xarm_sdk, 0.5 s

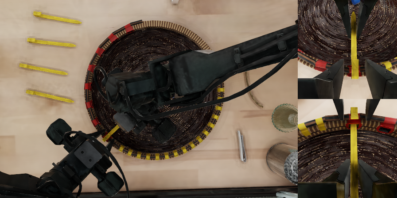R -171 42 43, -42 46 -79, 73 68 1, 8. L -214 89 64, 44 -48 -76, -73 -68 1, 24. Camera -127 -4 701, 0 -1 -100, -2 -100 1
right.set_servo_cartesian([-171.0, 41.9, 43.0, 179.6, -38.2, 133.2])
right.set_gripper_position(89)
left.set_servo_cartesian([-214.0, 88.8, 63.6, 179.4, -40.3, -46.6])
left.set_gripper_position(259)

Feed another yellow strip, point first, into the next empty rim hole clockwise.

right.set_servo_cartesian([-167.7, 41.2, 57.0, 180.1, -37.8, 132.5])
right.set_gripper_position(152)
left.set_servo_cartesian([-232.3, 123.8, 79.9, 180.2, -39.6, -50.9])
left.set_gripper_position(273)
